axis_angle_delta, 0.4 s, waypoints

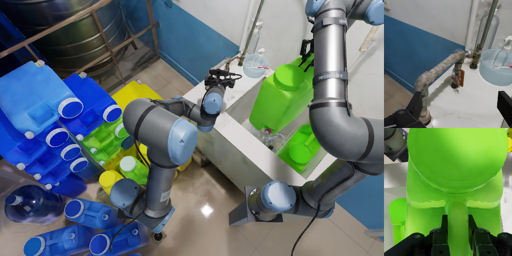R 471 -413 419, -25 31 -92, 77 63 0, 23. L 591 -103 223, 88 -20 -43, -18 -98 8, 87. Camera -165 23 1082, 46 2 -89, 2 -100 -1

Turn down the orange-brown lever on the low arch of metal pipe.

right position: 0.0 0.0 0.0; gripper: 0.0
left position: 10.9 -8.3 -10.2; rotation: 0.18 -0.77 -0.61 12.0
